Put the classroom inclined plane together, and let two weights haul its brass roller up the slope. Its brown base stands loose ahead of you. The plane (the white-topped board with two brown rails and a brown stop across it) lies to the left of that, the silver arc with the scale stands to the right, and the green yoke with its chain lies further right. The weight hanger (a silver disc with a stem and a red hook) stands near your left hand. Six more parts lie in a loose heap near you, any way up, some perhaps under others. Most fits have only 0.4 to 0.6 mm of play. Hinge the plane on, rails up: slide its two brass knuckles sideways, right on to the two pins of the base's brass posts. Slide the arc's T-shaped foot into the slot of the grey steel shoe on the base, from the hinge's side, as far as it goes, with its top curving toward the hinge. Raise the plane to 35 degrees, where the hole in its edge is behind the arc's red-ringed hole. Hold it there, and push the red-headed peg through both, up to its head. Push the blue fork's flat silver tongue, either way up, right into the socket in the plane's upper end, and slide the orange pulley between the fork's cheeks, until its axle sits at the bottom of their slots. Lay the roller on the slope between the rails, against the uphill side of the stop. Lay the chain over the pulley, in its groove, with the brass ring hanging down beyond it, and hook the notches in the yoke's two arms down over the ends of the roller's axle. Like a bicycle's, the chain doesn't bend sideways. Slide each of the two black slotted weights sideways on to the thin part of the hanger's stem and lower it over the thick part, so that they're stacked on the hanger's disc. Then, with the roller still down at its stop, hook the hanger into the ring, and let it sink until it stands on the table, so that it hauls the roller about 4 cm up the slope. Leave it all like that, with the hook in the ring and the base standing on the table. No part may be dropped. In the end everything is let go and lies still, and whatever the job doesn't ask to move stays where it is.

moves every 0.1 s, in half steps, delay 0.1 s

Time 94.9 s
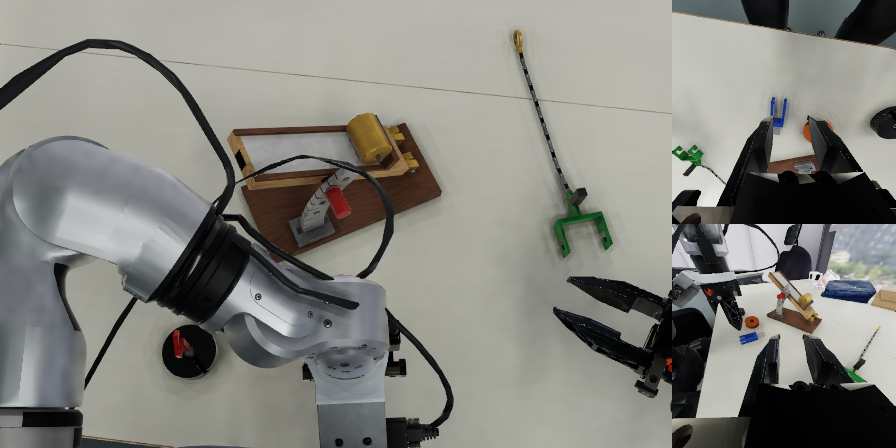C570 R545644290415518549550500587024e573609237 L505662278504600502400504500035e463597291

L523496519511514505500
L518494514508510501500
L512494513506504499500
L509494509506502499500
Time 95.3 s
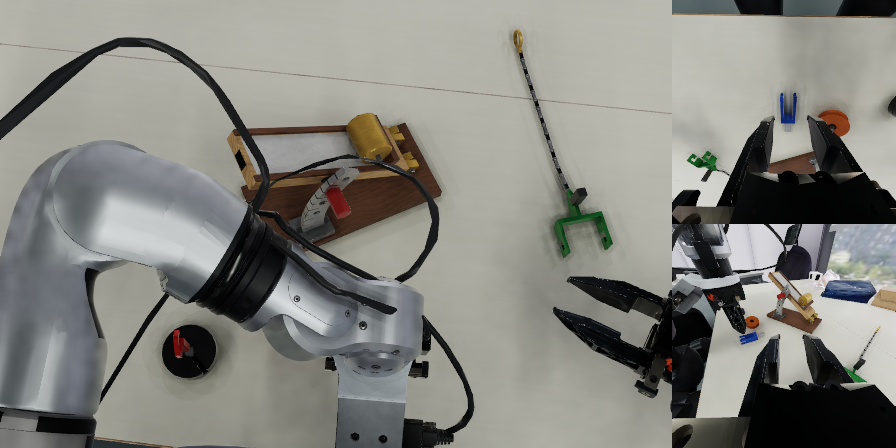C570 R545644290415518549550500587024e573609237 L508662280501600506400501509035e468597290

L507494509
L507492509
L507492507
L507494505
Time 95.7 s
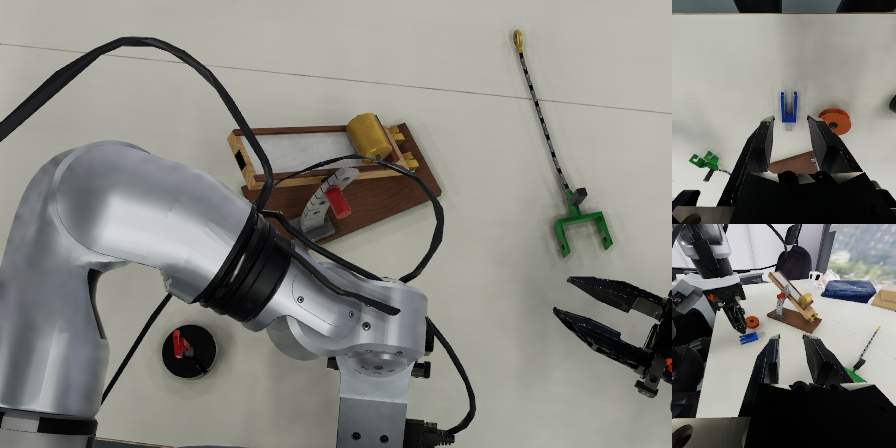C570 R545644290415518549550500587024e573609237 L508662280501600507401500510035e469596290

L504496503
L504498503
hold
hold
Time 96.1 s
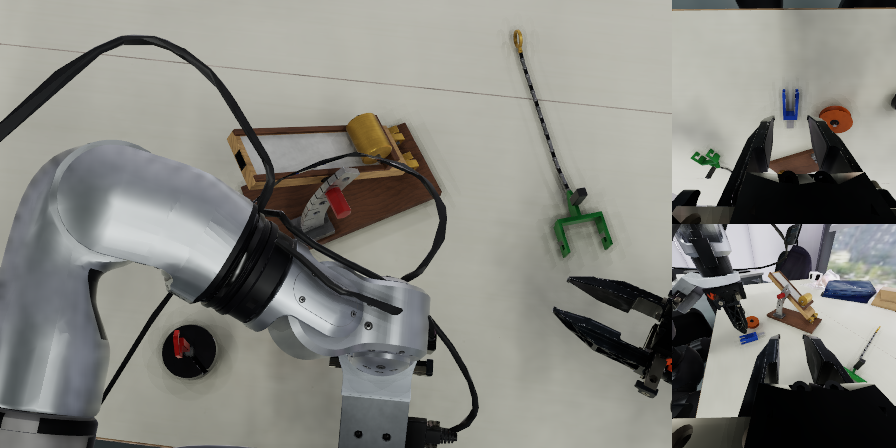C570 R545644290415518549550500587024e573609237 L509661281501600508401501510035e469596290

hold
hold
L500524500498500500500
L498548502498498502500
L497558504
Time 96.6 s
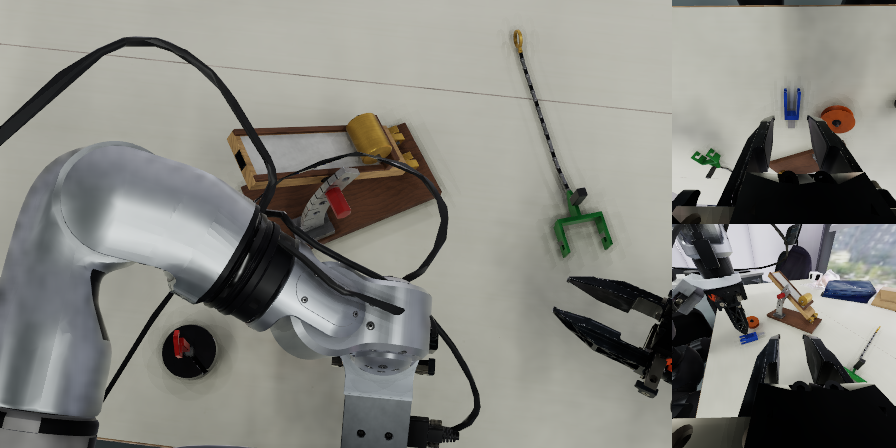C570 R545644290415518549550500587024e573609237 L509663281502600508401501510035e470597290

L495550507
L495532507
L496520502
L496508499
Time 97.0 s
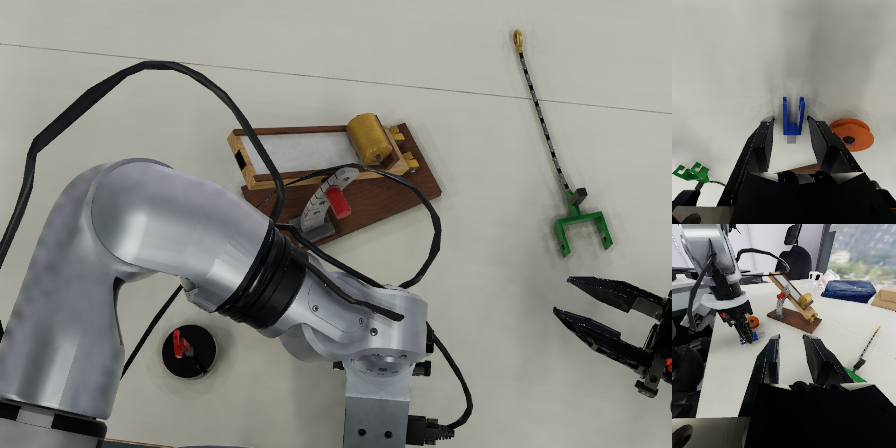C570 R545644290415518549550500587024e573609237 L509670282501600508400500509035e471602290

L496504497
L496502497498500500476
L496502499498498500476
L496502499498498500486
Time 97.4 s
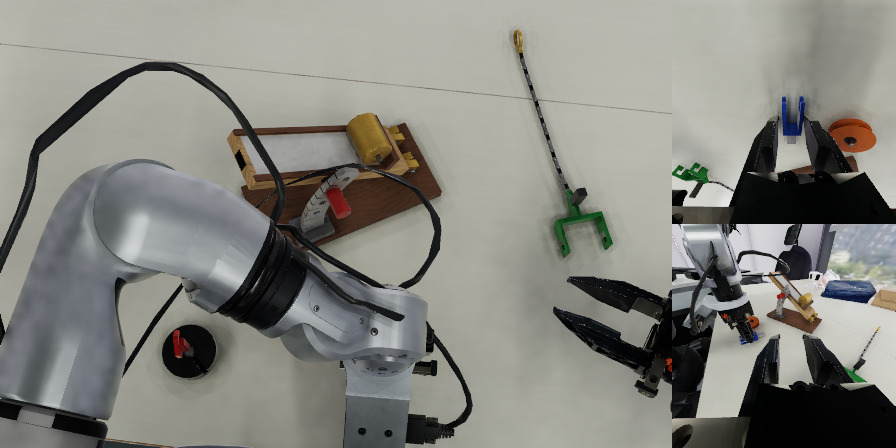C570 R545644290415518549550500587024e573609237 L509670282501600509400500509023e471602290

L498502496498500502491
L498504496498500502491
L498504496498500500491
L498468496
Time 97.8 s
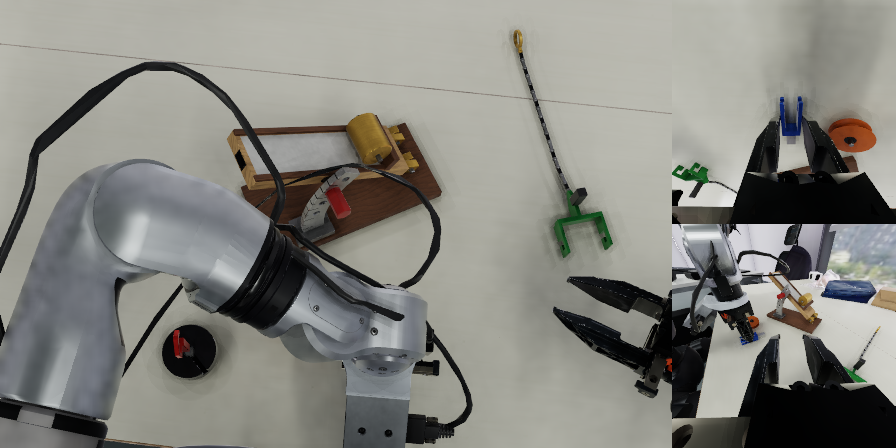C570 R545644290415518549550500587024e573609237 L509670282501600509400500509021e471601290

L496434497
L499442496
L503472492
L501494494
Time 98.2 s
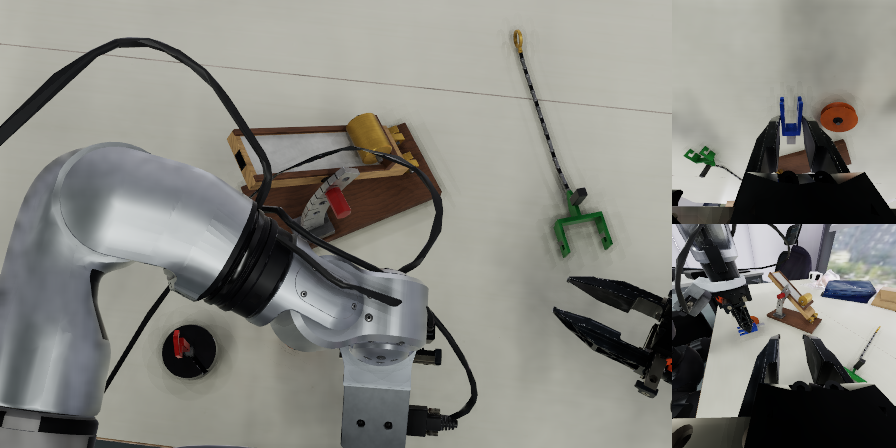C570 R545644290415518549550500587024e573609237 L509663283501600509400501508021e469597290

L502496498
hold
hold
hold
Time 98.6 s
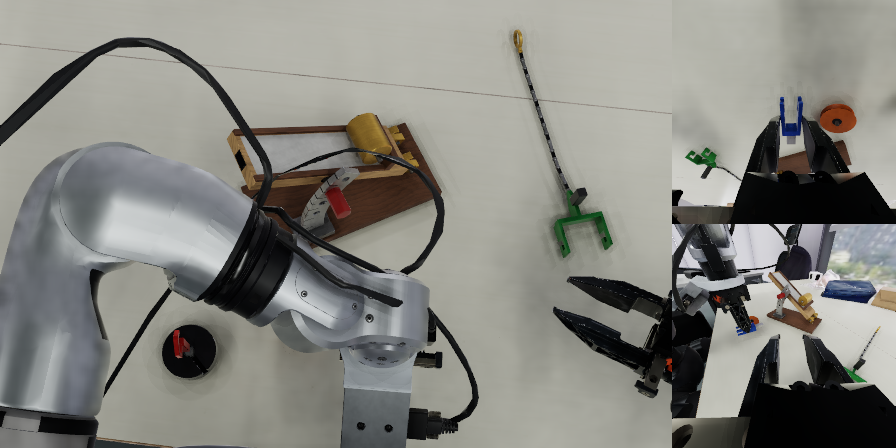C570 R545644290415518549550500587024e573609237 L509662282501600508400501509021e469597290

hold
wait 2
L500502502500526500490
L503506506500552502490
L501508510502570502490
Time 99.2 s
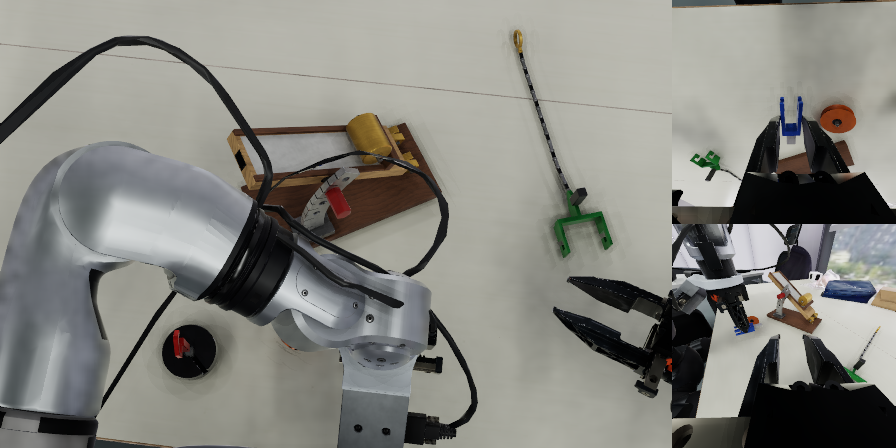C570 R545644290415518549550500587024e573609237 L509662281501600507401500517021e469596290

L500510516504574499490
L498510512502576500490
L498510514502576502490
L498508514504576501490
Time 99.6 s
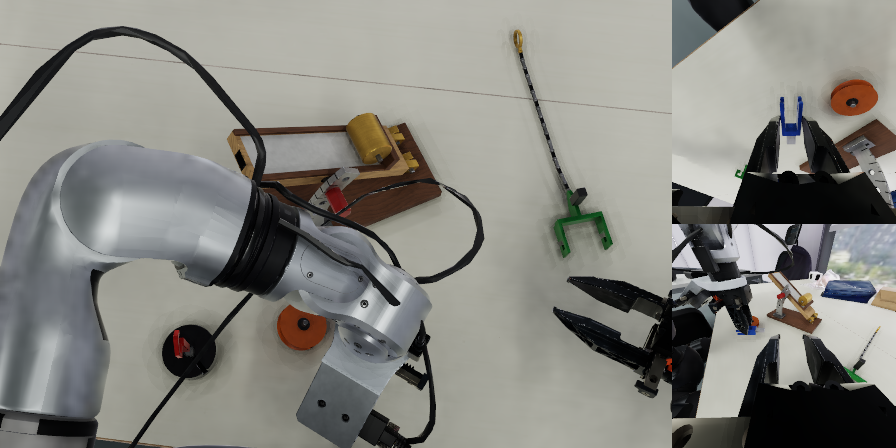C570 R545644290415518549550500587024e573609237 L510663282506600505418502557021e469596290

L496510513504576501490
L494518515504568501490e508518501
L496526515502560504490e510526501
L497534510502536502490
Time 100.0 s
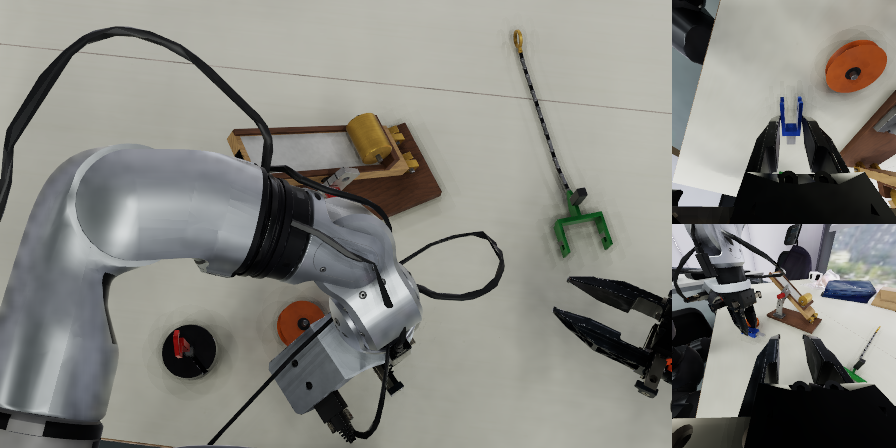C570 R545644290415518549550500587024e573609237 L510665283509600503449502586021e471596290

L497536510504518501490
L497526506
L497514506
L497506506
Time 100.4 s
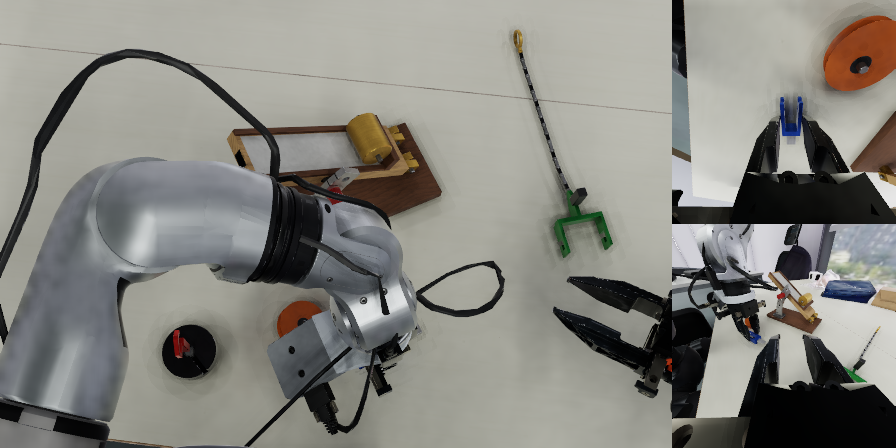C570 R545644290415518549550500587024e573609237 L510670284509600503460501592021e472601290

L496506502
L496506502
L496506502
L496504502
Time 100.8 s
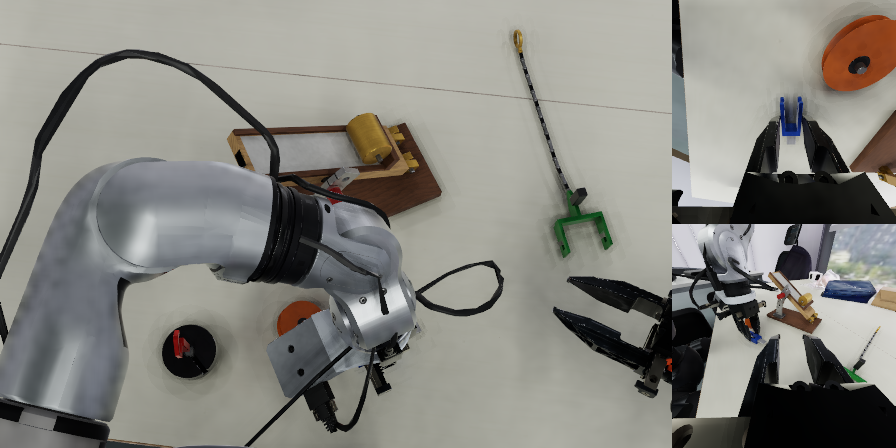C570 R545644290415518549550500587024e573609237 L510670284508600503460501592021e472601290

hold
hold
hold
L500500500500500500514
L500500500500500500513
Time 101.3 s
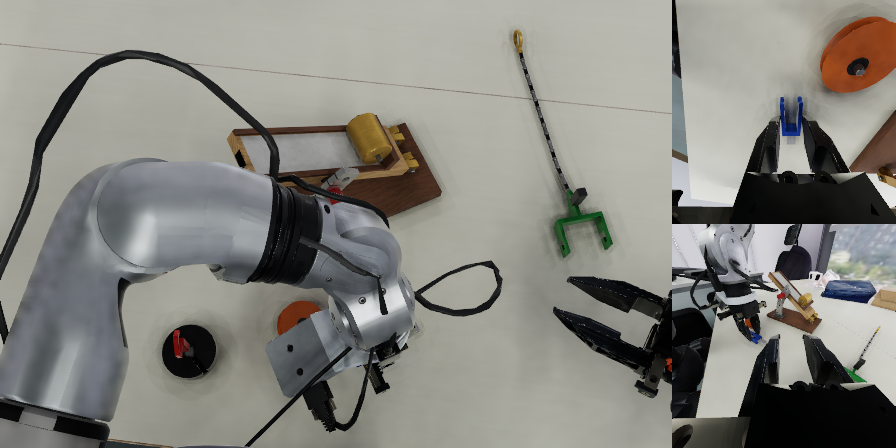C570 R545644290415518549550500587024e573609237 L510670284508600503460500592022e472601290

L500498500500500500509
hold
L500466502500496498500
L501432504501494496500
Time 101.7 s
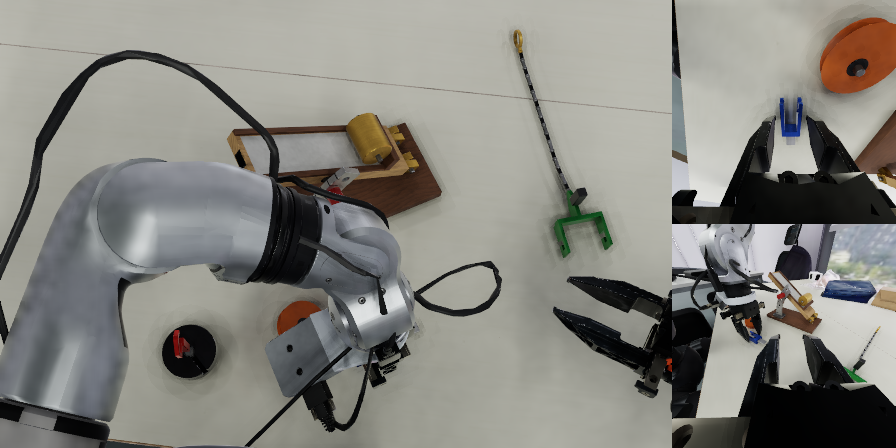C570 R545644290415518549550500587024e573609237 L509670285508600504460500592033e472600290

L502438500493468489500
L505464491482448486500
L507486495477430481500
L510492497477426481500
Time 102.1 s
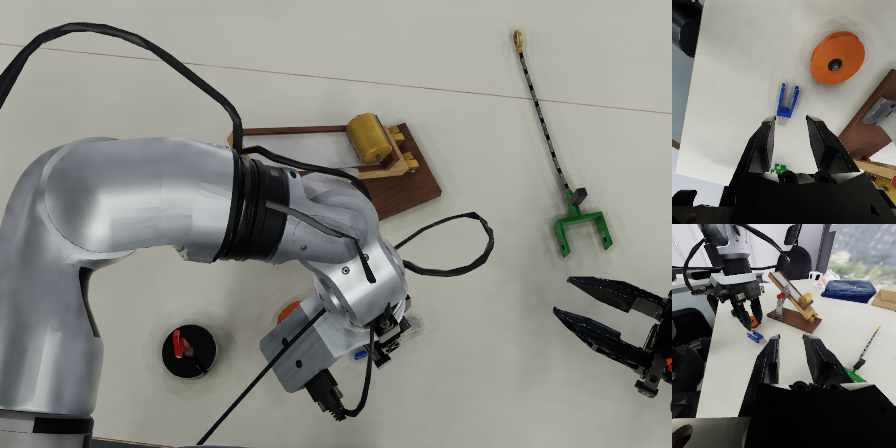C570 R545644290415518549550500587024e573609237 L509662287513599503442505581033e467596290

L508494499475424481500
L510492497475426481500
L510490497473426481500
L509490495471428480500e451534498
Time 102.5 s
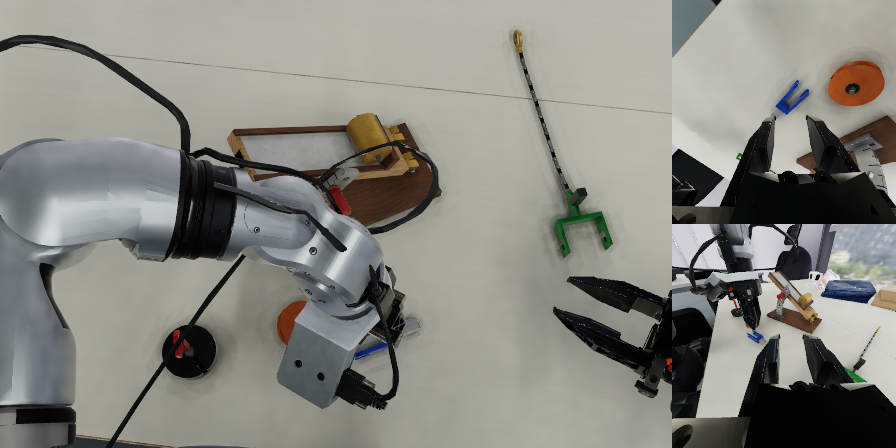C570 R545644290415518549550500587024e573609237 L510662288523597498414521546033e459599291

L509490495469428478500e451538496
L510486497469430478500
L510484497469432478500
L509486495467432476500
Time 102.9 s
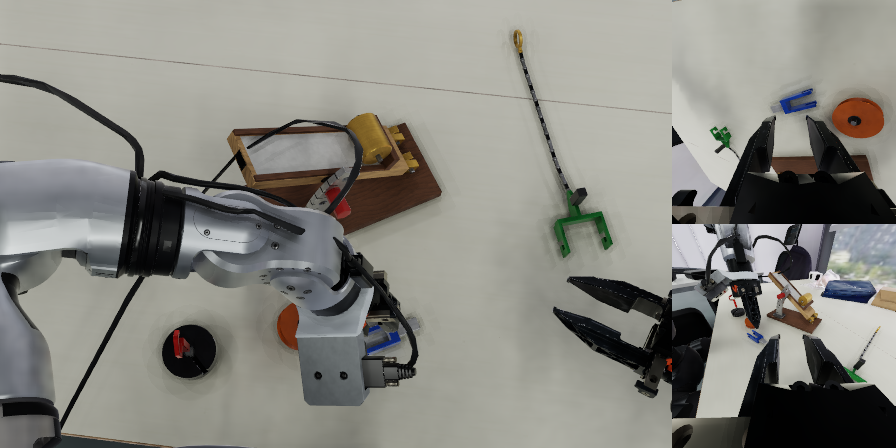C570 R545644290415518549550500587024e573609237 L510662288535593494407536500033e450605290

L509486495467430476500
L509486495469432476500
L509488495470432474500
L507488495470432474500
